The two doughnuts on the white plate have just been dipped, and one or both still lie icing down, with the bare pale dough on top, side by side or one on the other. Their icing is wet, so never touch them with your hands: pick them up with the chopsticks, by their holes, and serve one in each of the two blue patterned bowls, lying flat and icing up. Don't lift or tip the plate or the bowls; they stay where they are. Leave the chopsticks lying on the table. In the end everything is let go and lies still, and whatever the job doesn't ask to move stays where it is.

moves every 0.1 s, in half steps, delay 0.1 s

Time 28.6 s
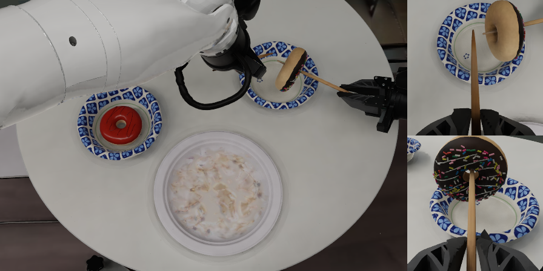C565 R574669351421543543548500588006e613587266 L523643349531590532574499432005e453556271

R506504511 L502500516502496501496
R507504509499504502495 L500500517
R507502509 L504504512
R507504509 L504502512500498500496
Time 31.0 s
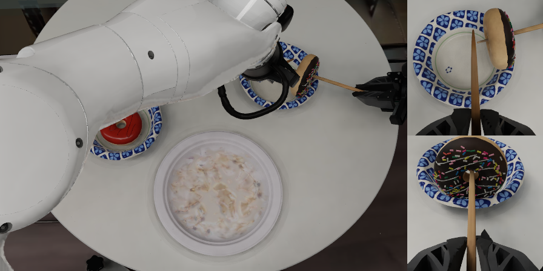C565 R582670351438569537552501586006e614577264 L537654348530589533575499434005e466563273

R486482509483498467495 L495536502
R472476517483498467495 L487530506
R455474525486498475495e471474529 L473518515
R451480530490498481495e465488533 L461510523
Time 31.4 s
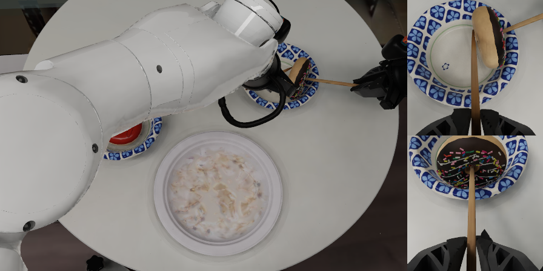C565 R578667353456586526552500586006e610569268 L534659349530589533575499434005e466567274

R444490532493498486495 L451512530e479524504
R445496534493498484495 L452520528e481530503
R454502529488500480495 L463530522
R459502527487500478495 L468534520
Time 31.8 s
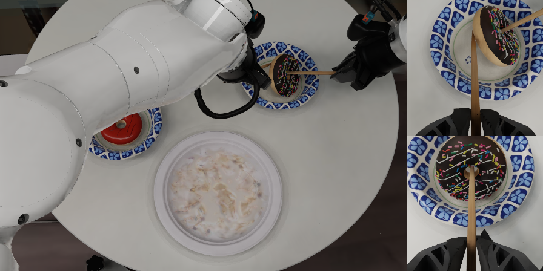C565 R568666359467592519551500586006e600567276 L525663355530589533575500434005e463571274

R473500519488498476495 L474536507
R487498512486498475495 L483532495
R494492509486500475495 L478512474
R494486509486500475495 L469494460
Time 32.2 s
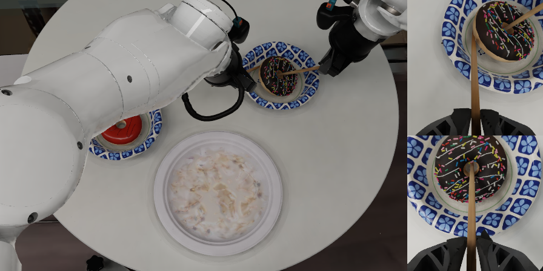C565 R563666361481598510551501586006e589566283 L520668355530589534575500434005e460573274

R511466500491500484495 L462460444
R527448491499500493495 L457440429
R545422484504502501495e560452464 L465420441e419436470
R544406477507500509495e579450448 L477412456e436448470
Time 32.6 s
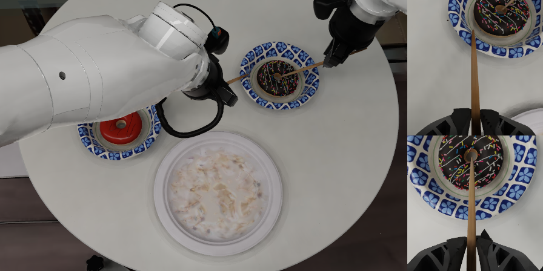C565 R568656359491599505551500586005e586561283 L509658343529590533576500435005e445561271

R520436488505500509495 L496442479
R498476499 L505480493
R494498498 L506502496
L503502497
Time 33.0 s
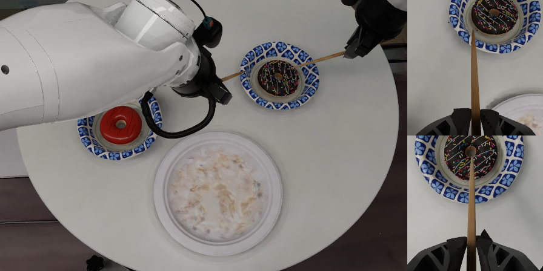C565 R571648357487599507551500586005e594557278 L508651341530589534575500434005e438556267

L503500497
L503500497
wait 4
R500508489505500509495 L479506494504492500496
R499516476509500514495 L455512488507486499496
R496522466510500519495 L436516481510484497496
R486520464511498522495 L433518480512482498496
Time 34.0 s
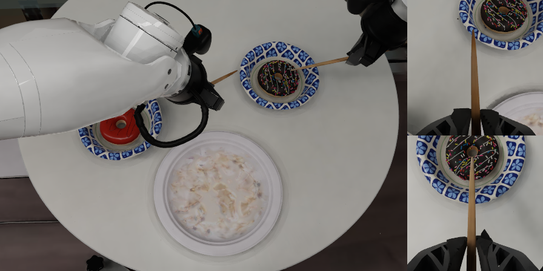C565 R571651354479597513551499586005e601558273 L501652339528587541581502441005e432556265

R490522461511500522495 L431520474510482497496
R491514475506500513495 L457512483505490498496e455514478
R490514477507498514495 L454514486507490499496e455520478
R490520472512498518495 L445516487512484496496
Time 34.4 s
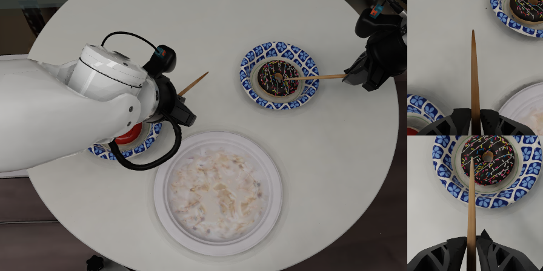C565 R570654348468593520551499586005e611562265 L490655337525583550586504450005e421558259

R494530461511500522495 L431524479510480496496
R493516475506500513495 L459516484505490498496
R494518476506500513495e528530468 L458516486507490499496
R489522474512500518495e533540455 L444516488512484496496
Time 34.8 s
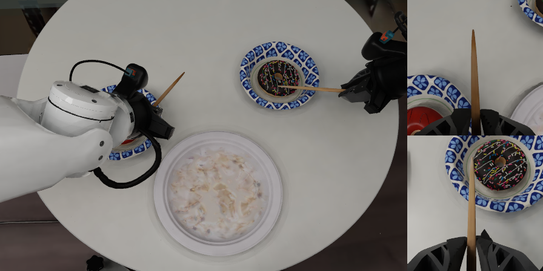C565 R569658343457587526551499586005e619567256 L480657334521578559591506459005e413561254

R491536462511502522495 L428528480510480497496
R484532464511498522495 L431526483512480498496e457536463
R487536462511500522495 L432526486512480496496e457540461
R489536463510500519495 L439526484511482494496
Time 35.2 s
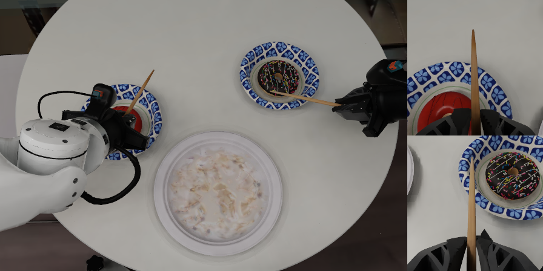C565 R567665336444576534551499586005e624574249 L465662332514572568596507474005e406566247

R487538462510500519495 L436524487510482496496
R484538464513500522495 L432528488512480498496
R487540462509500521495 L435526489512480498496
R492554467507502516495 L437528490510480496496
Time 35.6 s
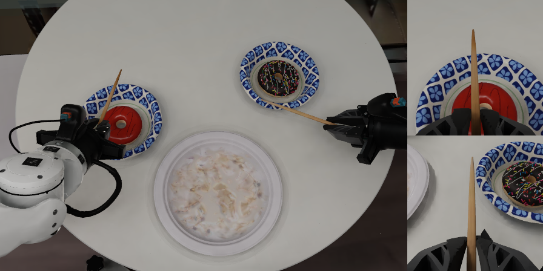C565 R564670330434564539551499586005e625578246 L454666331506565576599506487005e401571242

R491562475507502514495 L431526494512480496496
R491564473504500512495 L434526493512482498496e483534472
R496568479503500510495 L433526495512480498496e486536475
R496572483501500507495e475542542 L432524499513478494496
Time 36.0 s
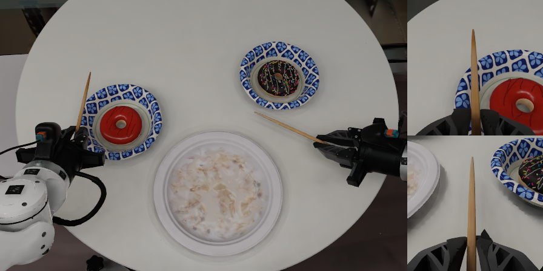C565 R561682326427553544551499586005e622582253 L439671329496557582600503503005e398578237

R498566484500500504495e477544530 L440522500512482496496
R500542494 L452540500509486499496
R501524498 L465554501504490500496
R500512500 L477550499503494499496
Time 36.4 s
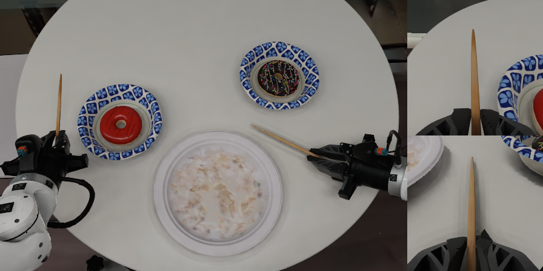C565 R560692324426552544551500586005e618587258 L429678330488551585599500514005e398584237

R500506500 L488540502
L497538501
L502534501
L500528500e506524500
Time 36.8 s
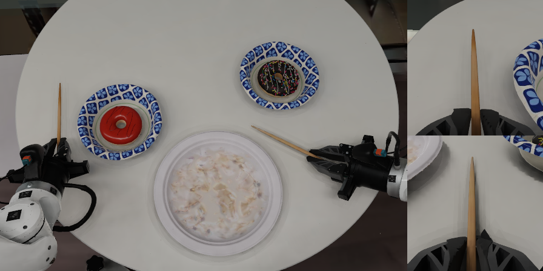C565 R561693324427552544551500586005e617588259 L428686330487550585599500515005e400589239

L500522500e504522500
L499518502
L501514503
L501508503
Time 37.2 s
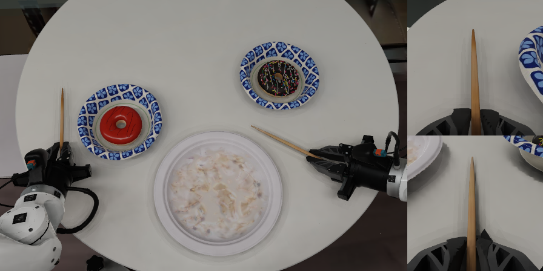C565 R560693324426552544551500586005e617588259 L428690330487550585599500515005e402592240

L500508500
L502510501
L502512501
L501508503
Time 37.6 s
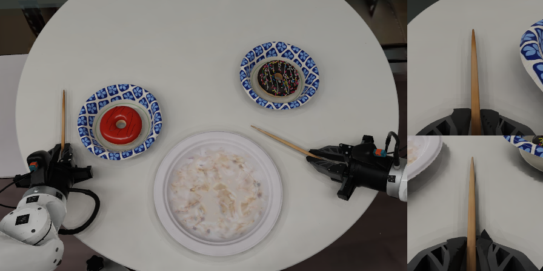C565 R560693324426552544551500586005e617588259 L428692329487551585599500515005e402594240

hold
hold
hold
hold
R500500500502500501517 L500500500500500500518
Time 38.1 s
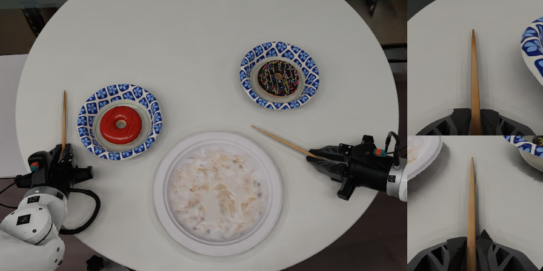C565 R560693324426552544551500586005e617588259 L428693330487550585599500515005e403594240

R500500500502500501517 L500500500500500500518
R499502497500500500512 L500500500500500500512
hold
hold
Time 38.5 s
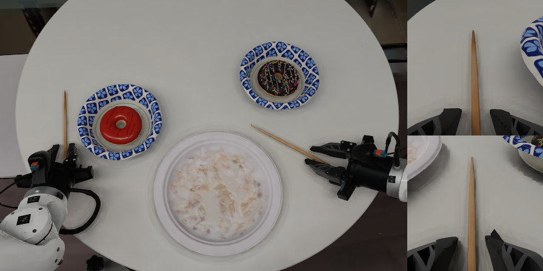C565 R560693324426551544552500586021e618588259 L428693330487550585599500515021e402594240

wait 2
R500484500500500500508 L500484500500500500508
R500468500500500500508 L500468500500500500508
R506440502500500500522 L497442497502500501523
R507422499500500500519 L497426490500500500519
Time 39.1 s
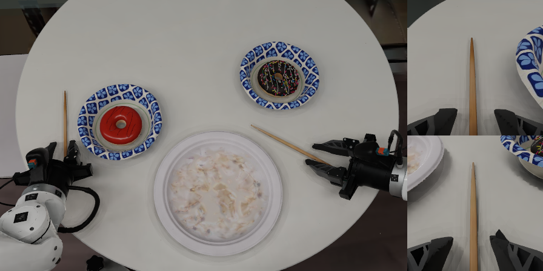C565 R561687323427552543551501586037e621585253 L428686330487550585599500515037e400590238

R520412493504500501534 L502418473500500500534
R530412484503500503526 L507416460502500501526
R531430487501502503513 L510436459500500500514
R521442496 L508450469e478486446
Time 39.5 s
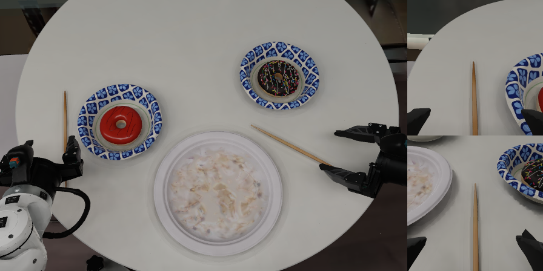C565 R566673320427552543551501586071e628582239 L429672324487550586599500515071e395583230

R509468499 L502476484e488498465
R503486503 L500492496
R499496502
R501496503
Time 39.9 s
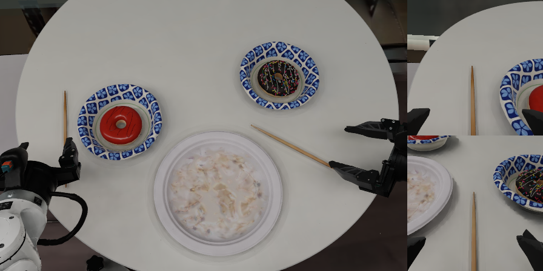C565 R568668319426551544551500586071e629582231 L430668321487550586599500515071e393581225

hold
hold
hold
hold
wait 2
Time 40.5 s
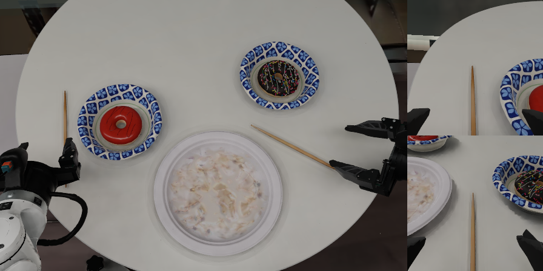C565 R568668319426551544551500586071e629582231 L429668321487550586599500515071e393581225

hold
hold
hold
hold
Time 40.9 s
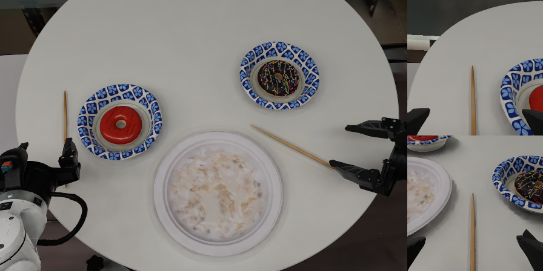C565 R568668319426551544551500586071e629582231 L429668321487550586599500515071e393581225

hold
hold
hold
hold
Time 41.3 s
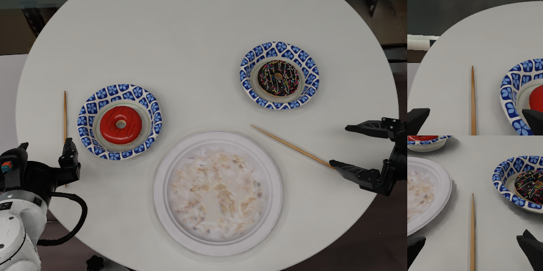C565 R568668319426551544551500586071e629582231 L429668321487550586599500515071e393581225

done
